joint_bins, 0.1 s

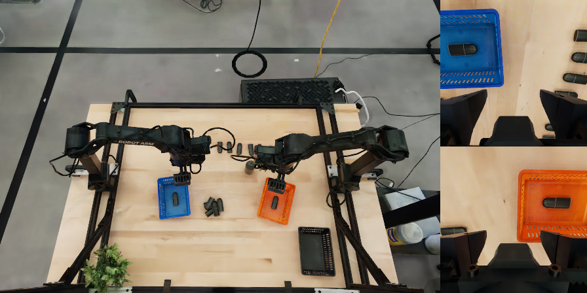R joints -3 89 62 -62 0 13, 17 -201 99, 0 -1 -100, -96 29 0, 69. L joints 10 102 75 -64 -1 2, 43 149 100, 1 1 -100, 99 12 1, 69. Camera -292 8 1031, 41 0 -91, 0 -100 0

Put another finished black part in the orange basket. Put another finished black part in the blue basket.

117 130 128 130 128 116 225 136 134 134 128 128 138 225
